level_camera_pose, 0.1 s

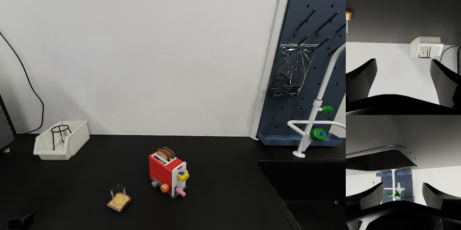R 357 413 172, 30 42 86, -93 -5 36, 71. L -366 366 241, -12 47 88, -99 0 -13, 79. Camera 531, 0 39 92, 100 0 0
R589603293530542586407495536071 L409591310488547588401500487079

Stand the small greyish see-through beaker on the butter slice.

R594607292537552577410498544072 L409591310488546588401500486080
